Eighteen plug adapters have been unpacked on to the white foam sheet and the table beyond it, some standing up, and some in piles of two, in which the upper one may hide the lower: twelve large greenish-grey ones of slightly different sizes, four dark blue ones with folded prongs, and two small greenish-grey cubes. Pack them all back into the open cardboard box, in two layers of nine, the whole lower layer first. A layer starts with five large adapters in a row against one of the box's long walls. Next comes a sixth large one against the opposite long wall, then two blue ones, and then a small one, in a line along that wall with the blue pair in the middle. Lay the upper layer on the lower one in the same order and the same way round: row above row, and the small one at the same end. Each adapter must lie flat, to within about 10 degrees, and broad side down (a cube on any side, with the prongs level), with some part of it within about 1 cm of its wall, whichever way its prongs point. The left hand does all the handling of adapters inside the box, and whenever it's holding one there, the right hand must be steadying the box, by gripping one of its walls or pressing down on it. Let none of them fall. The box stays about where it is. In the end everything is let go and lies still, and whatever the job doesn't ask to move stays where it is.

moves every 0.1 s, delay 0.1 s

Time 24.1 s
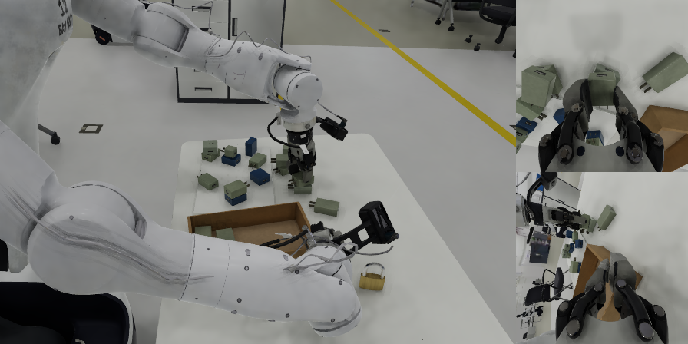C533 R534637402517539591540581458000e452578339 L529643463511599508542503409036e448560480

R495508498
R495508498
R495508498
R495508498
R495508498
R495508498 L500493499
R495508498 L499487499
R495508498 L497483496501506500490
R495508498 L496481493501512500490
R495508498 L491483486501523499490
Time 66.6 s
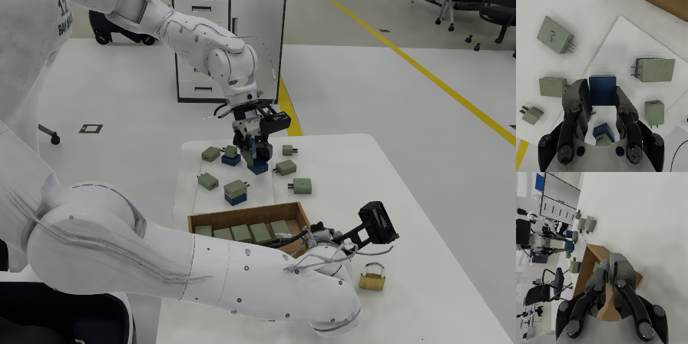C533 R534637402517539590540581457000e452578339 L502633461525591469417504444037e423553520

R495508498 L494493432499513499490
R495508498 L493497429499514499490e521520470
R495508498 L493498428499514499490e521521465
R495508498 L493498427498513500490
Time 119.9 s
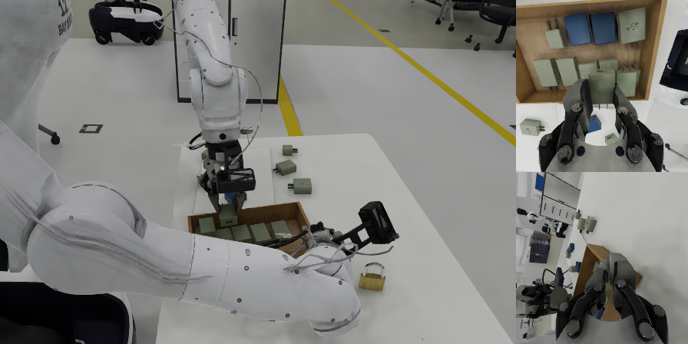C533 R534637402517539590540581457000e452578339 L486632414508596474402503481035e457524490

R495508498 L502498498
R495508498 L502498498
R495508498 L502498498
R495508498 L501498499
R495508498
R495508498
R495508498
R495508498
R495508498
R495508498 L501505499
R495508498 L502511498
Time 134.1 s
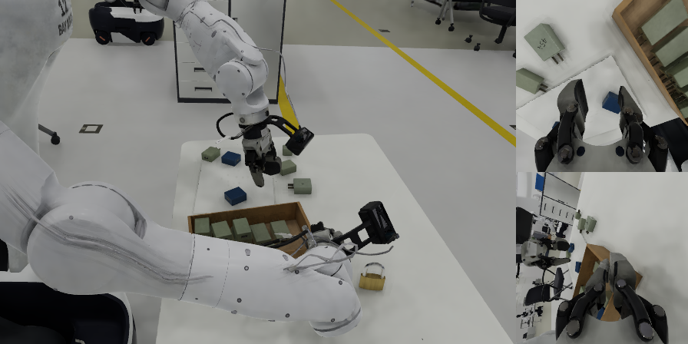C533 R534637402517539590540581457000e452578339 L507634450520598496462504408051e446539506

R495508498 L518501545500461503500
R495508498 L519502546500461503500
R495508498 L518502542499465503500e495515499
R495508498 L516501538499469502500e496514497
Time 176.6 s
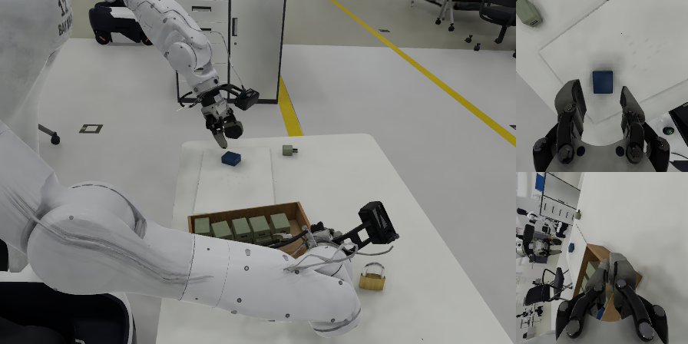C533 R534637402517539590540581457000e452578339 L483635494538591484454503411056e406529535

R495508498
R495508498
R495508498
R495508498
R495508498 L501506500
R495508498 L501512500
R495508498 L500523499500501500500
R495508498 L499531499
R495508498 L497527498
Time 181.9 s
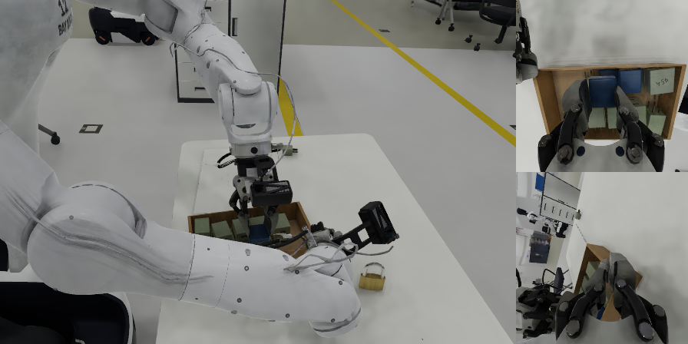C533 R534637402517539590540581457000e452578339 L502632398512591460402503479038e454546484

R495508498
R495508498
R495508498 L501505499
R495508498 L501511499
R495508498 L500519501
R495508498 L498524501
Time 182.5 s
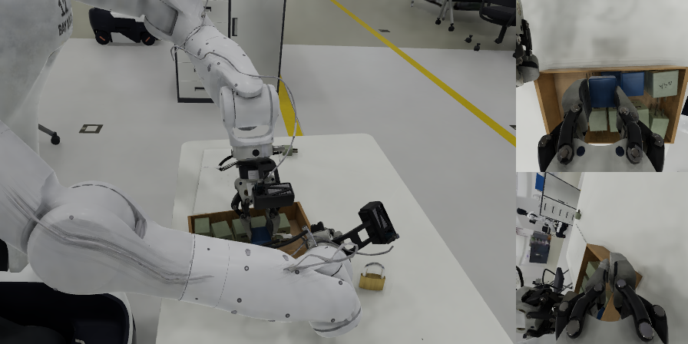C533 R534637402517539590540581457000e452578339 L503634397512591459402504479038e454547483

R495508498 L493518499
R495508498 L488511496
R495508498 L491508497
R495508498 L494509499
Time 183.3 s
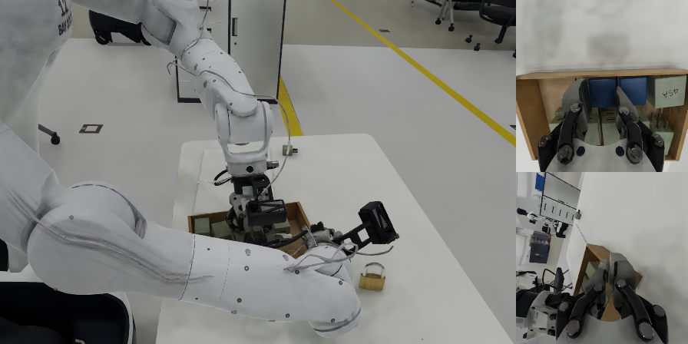C533 R534637402517539590540581457000e452578339 L500641396512591460402503480039e453551481

R495508498 L499502501
R495508498 L499502501
R495508498
R495508498
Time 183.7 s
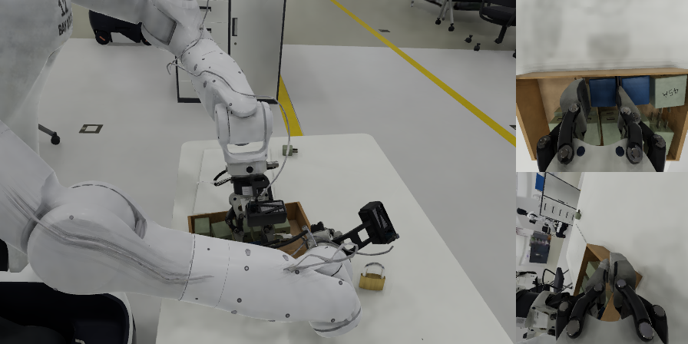C533 R534637402517539590540581457000e452578339 L500642396512591460402504480043e453550481

R495508498
R495508498
R495508498
R495508498
R495508498
R495508498
R495508498
R495508498
R495508498
R495508498 L499493500
R495508498 L499486499
R495508498 L502480500
R495508498 L503478503
R495508498 L507484519499496500500
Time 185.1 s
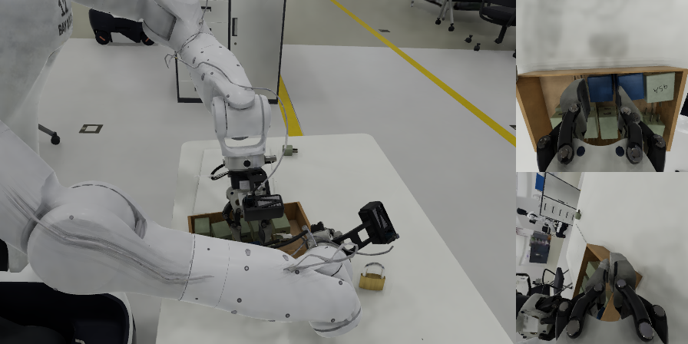C533 R534637402517539590540581457000e452578339 L499636396511591461402503480043e453548484

R495508498 L511491533499493500500
R495508498 L515497552500487500500
R495508498 L516498561500482499500
R495508498 L517499568500477500500e474504545
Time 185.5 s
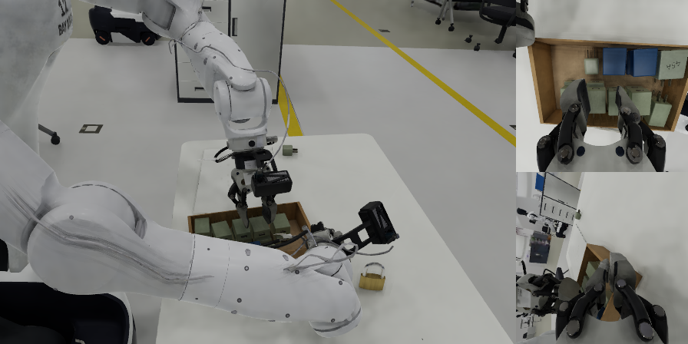C533 R534637402517539590540581457000e452578339 L503634411517591462405504468043e450547494

R495508498 L515500569500474501500e470506542
R495508498 L514502570499472500500
R495508498 L513502570499473500500
R495508498 L514502571500473501500
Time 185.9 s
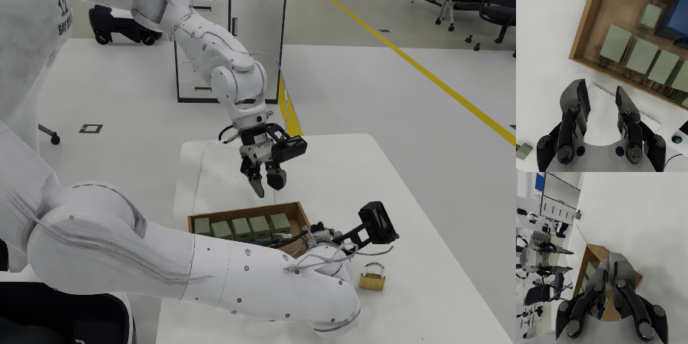C533 R534637402517539590540581457000e452578339 L509634438530591470424504435043e440547509

R495508498 L515501570500473500500
R495508498 L515501569500473500500
R495508498 L514501569500473500500e478504516
R495508498 L515501570500472500500e480506512
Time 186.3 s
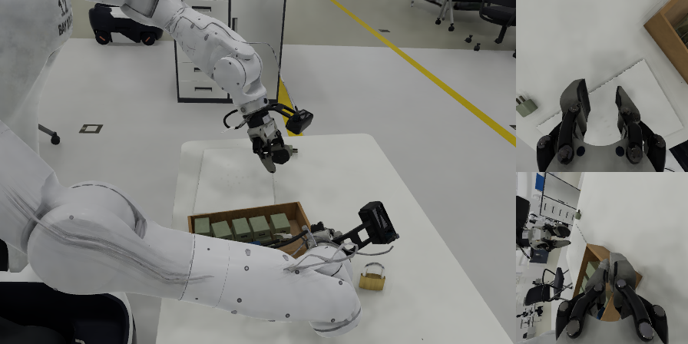C533 R534637402517539590540581457000e452578339 L515635465538591484454504411043e431546518

R495508498 L512503570500472500500
R495508498 L511502564500477500500
R495508498 L512501559500481500500
R495508498 L511500548500487500500
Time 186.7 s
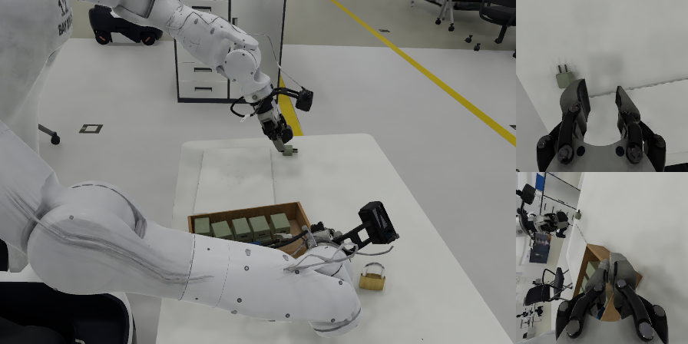C533 R534637402517539590540581457000e452578339 L520635494542591499490504401043e426547522

R495508498 L509500540500493500500
R495508498 L507499527500497500500
R495508498 L506497521
R495508498 L505497510e498503500
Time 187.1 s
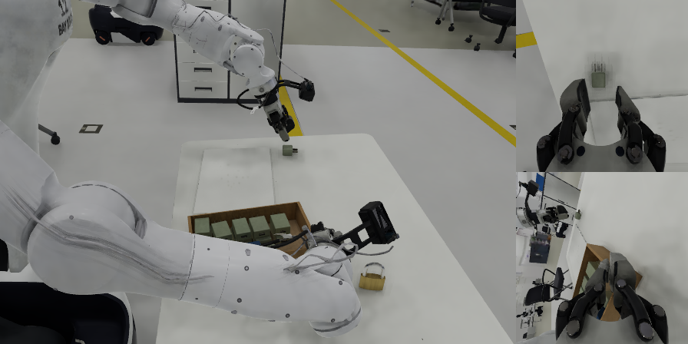C533 R534637402517539590540581457000e452578339 L522636506541591502496504400043e425547522

R495508498 L503497504e497504500
R495508498
R495508498
R495508498
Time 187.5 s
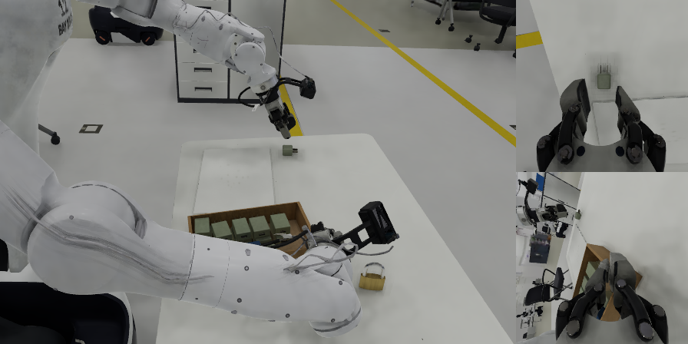C533 R534637402517539590540581457000e452578339 L523636507541591503497504400043e425548522

R495508498
R495508498
R495508498
R495508498
R494508498 L500506500
R495508498 L500513500499501499500
R495508498 L499524501
R495508498 L498532501
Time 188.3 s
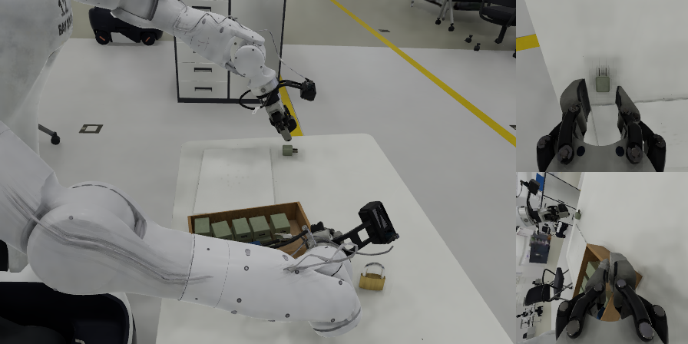C533 R534637402517539590540581457000e452578339 L524640507543590501496503400043e425550520

R495508498 L497527499
R495508498 L498518499
R495508498 L499508500500501501469
R495508498 L499503501501501501469
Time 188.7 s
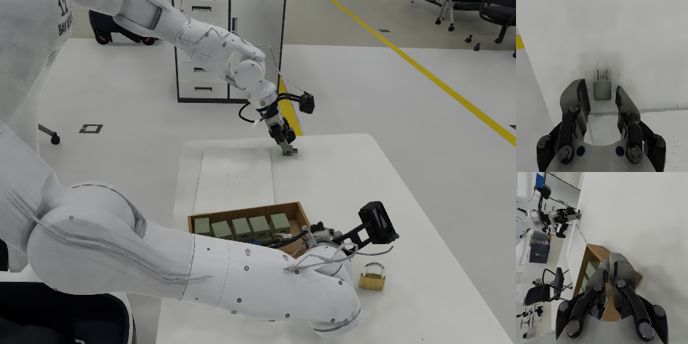C533 R534637402517539590540581457000e452578339 L523647507542591501495503400031e427553518

R495508498 L500501501501500500480
R495508498 L500500501500500500487
R495508498 L500500501500500500487
R495508498 L500500501500500500487
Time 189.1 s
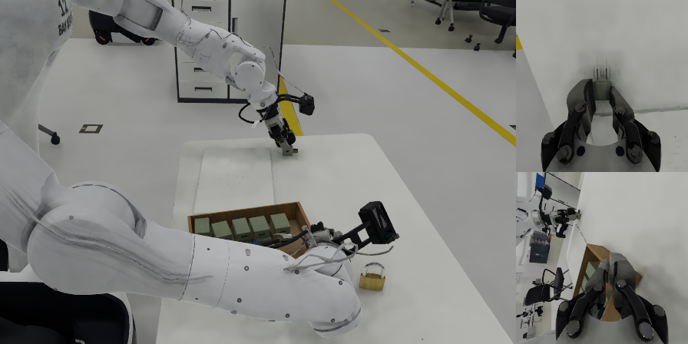C533 R534637402517539590540581457000e452578339 L523647507542591501495503400025e427553518

R495508498
R495508498
R495508498
R495508498
R495508498
R495508498
R495508498
R495508498
R495508498 L500493500
R495508498 L500486500
R495508498 L501470495
R495508498 L501457490
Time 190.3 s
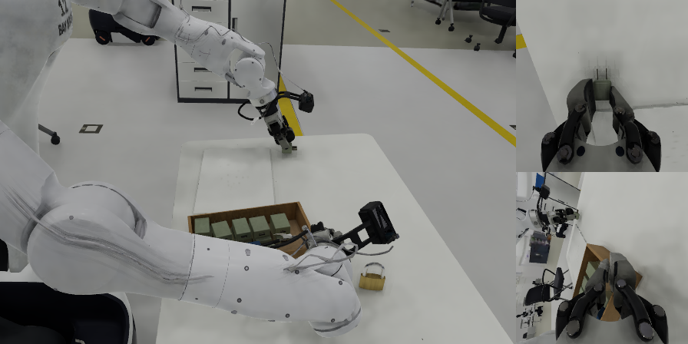C533 R534637402517539590540581457000e452578339 L522643507540591501495503400025e426551520

R495508498 L500461469500509498490
R495508498 L497472452500517498490
R495508498 L493487437500524500490
R495508498 L493495433500527500490
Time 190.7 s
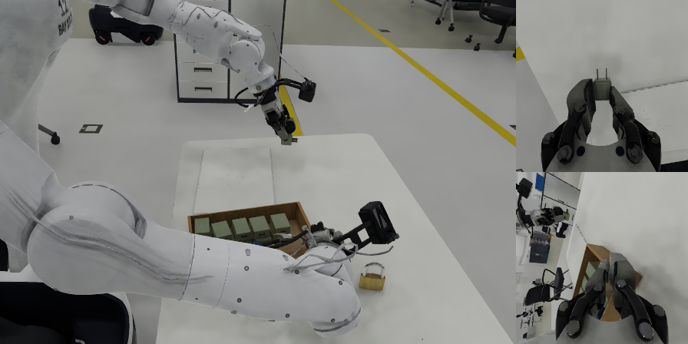C533 R534637402517539590540581457000e452578339 L520631490541591493475504403025e426548522

R495508498 L492498429499527499490e511511487
R495508498 L492499429499527499490e513514483
R495508498 L491500427499527500490
R495508498 L491500427500527500490
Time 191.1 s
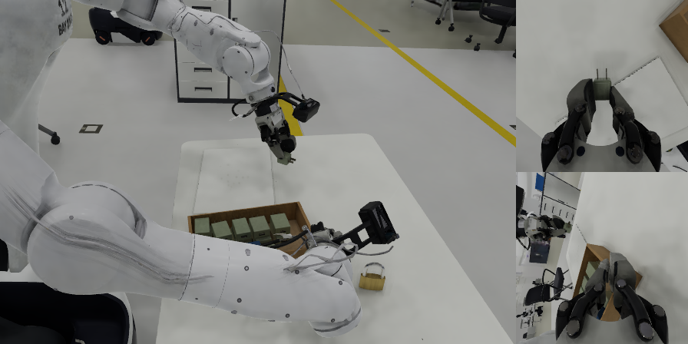C533 R534637402517539590540581457000e452578339 L518631466536591479443504418025e430550517

R495508498 L492499427500528500490
R495508498 L493498428499528500490
R495508498 L493498429499527499490
R495508498 L493498428500527499490e524510458
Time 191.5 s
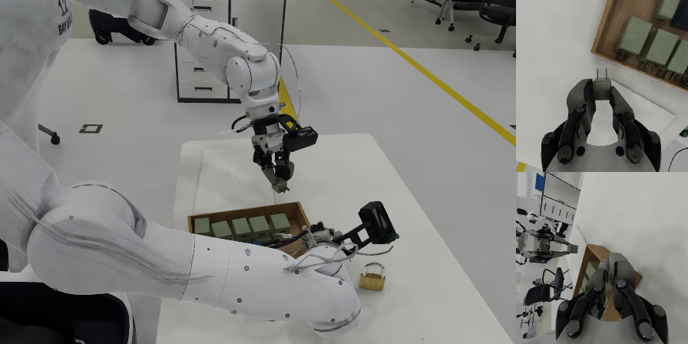C533 R534637402517539590540581457000e452578339 L514632438524591467416503446025e439552506

R495508498 L493498432500523499490e521510456
R495508498 L493497435498519500490
R495508498 L494499448499513500490
R495508498 L497498457500507499490
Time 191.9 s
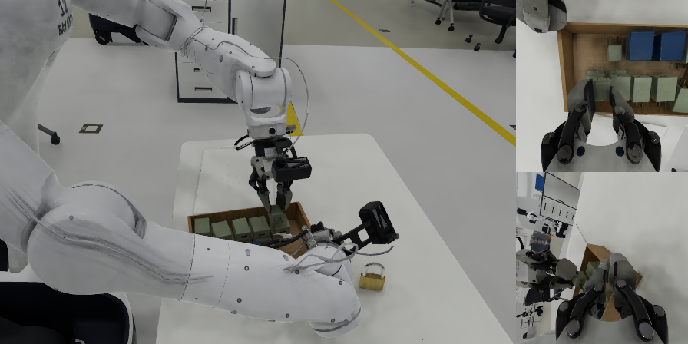C533 R534637402517539590540581457000e452578339 L511632411513591460403503476025e448555490

R495508498 L497498469500504499490
R495508498 L497498478
R495508498 L500499490
R495508498 L500499496
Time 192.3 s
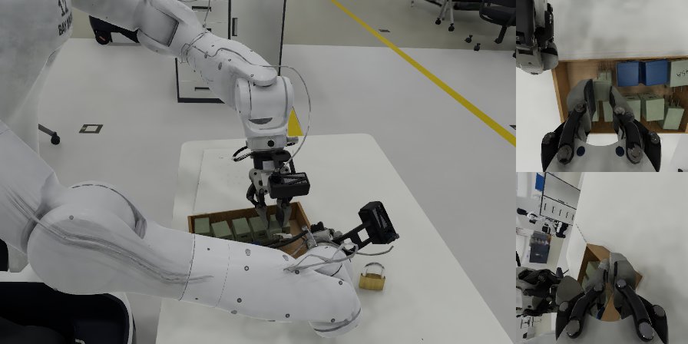C533 R534637402517539590540581457000e452578339 L510632402512591460402503479025e450555483

R495508498
R495508498
R495508498
R495508498
R495508498
R495508498
R495508498 L501506499
R495508498 L502512500
R495508498 L499520500
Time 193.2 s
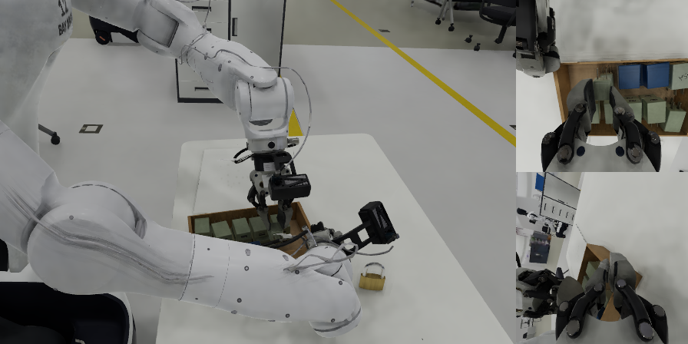C533 R534637402517539590540581457000e452578339 L511633402513591460402505479025e450556482

R495508498 L498524500
R495508498 L495518498
R495508498 L493511497
R495508498 L495505497
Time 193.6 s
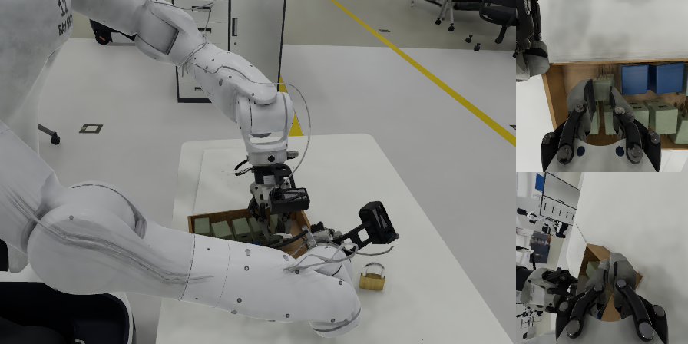C533 R534637402517539590540581457000e452578339 L510640402512591460402504479025e449558479

R495508498 L497502498
R495508498 L499501499500500501514
R495508498 L499501499500500501505
R495508498
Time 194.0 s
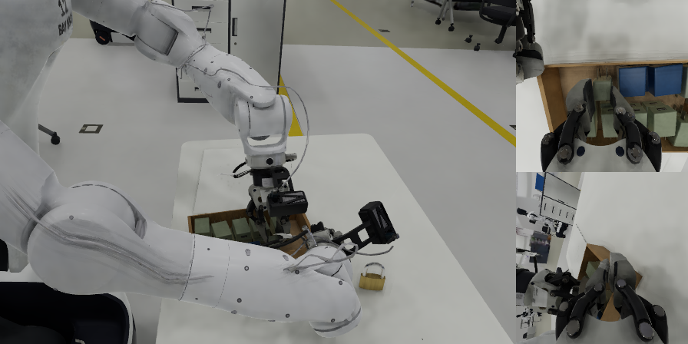C533 R534637402517539590540581457000e452578339 L510640401512591460402504479030e449558479

R495508498
R495508498
R495508498
R495508498
R495508498
R495508498
R495508498
R495508498
R495508498
R495508498
R495508498
R495508498
R495508498 L499494500
R495508498 L499489500
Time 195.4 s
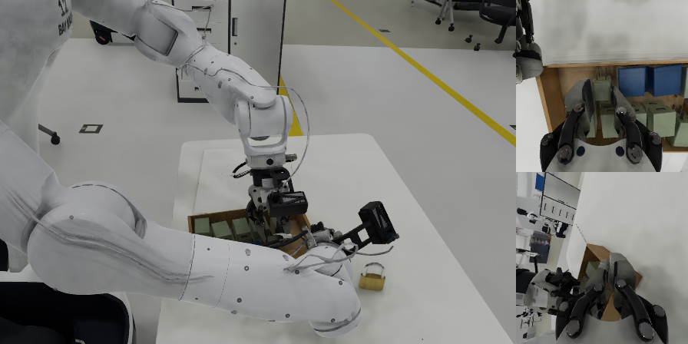C533 R534637402517539590540581457000e452578339 L509640401511591460402503480030e449558480

R495508498 L497482504
R495508498 L494478509
R495500498 L485474520504500500518
R495493498 L477473529508500500518
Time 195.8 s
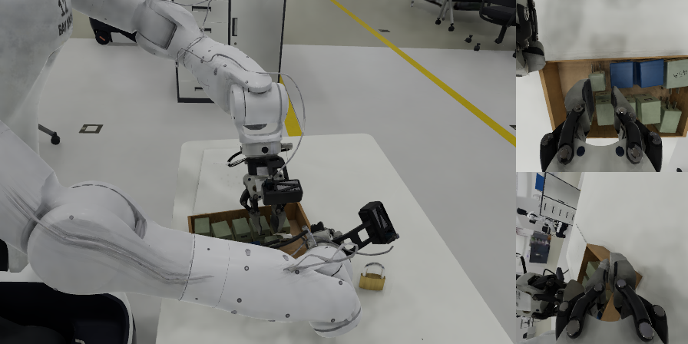C533 R534637401516541590539581457000e451579338 L504632405510592463402502480036e449556486

R495476490500500500533 L476472530510500500524
R496461482501500499533 L476474529510500501515
R495467473500500499540 L481477523507500501508
R494476470500500499533 L485481520506500500500
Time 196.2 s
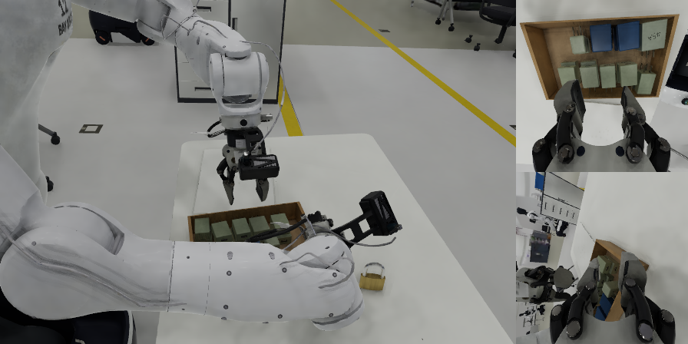C533 R532627396515541590538581456033e446582333 L495624414508596474402503480059e447552496

R495487476500501500521 L491487514503500500500
R497492485501501500508e496497482 L495492508
R497497494e499496487 L499496505
R498502498 L500498502
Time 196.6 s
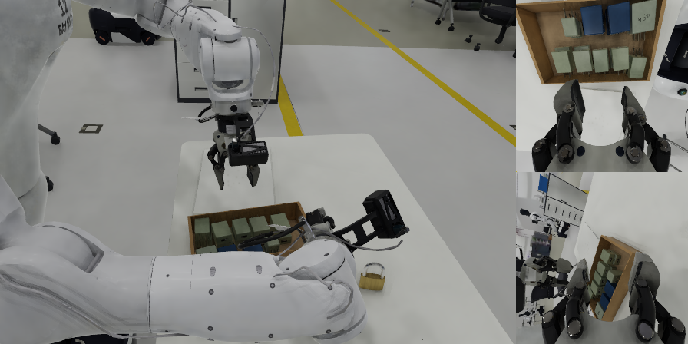C533 R531621387517540590539581456060e443582326 L491619419507597478402503480060e446549500

R499500502
hold
hold
hold
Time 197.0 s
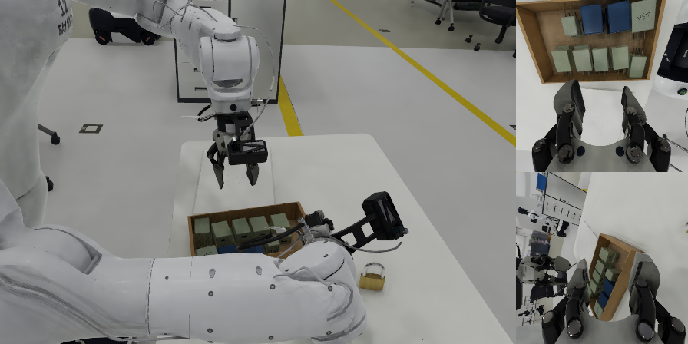C533 R530621387516540590539581457060e443582325 L491619419507597478402503480060e446549500

hold
hold
hold
hold
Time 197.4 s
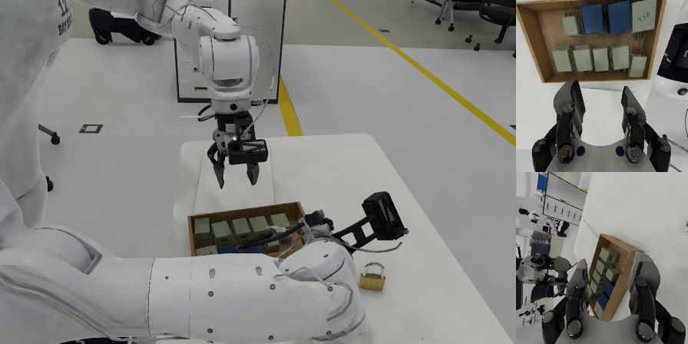C533 R530621387516540590539581457060e443582325 L491619420508597478402503480060e446549501

hold
hold
hold
hold
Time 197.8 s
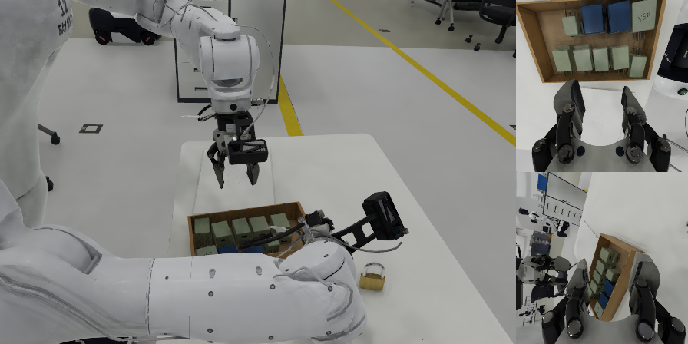C533 R530621388516540590538582457060e443582325 L491619420508597478402503480060e446549501

hold
hold
hold
hold
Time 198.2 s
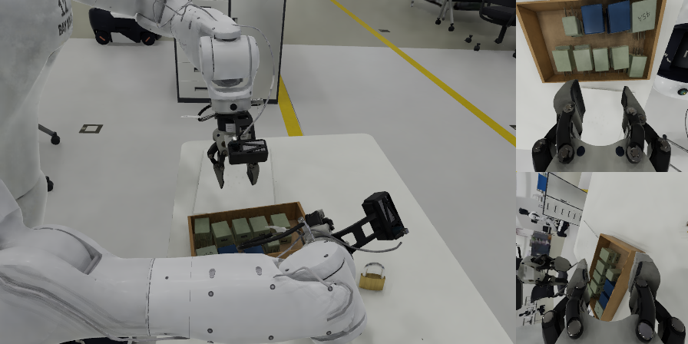C533 R530621388516540590538582457060e443582325 L491619420508597478402503480060e446549501

done
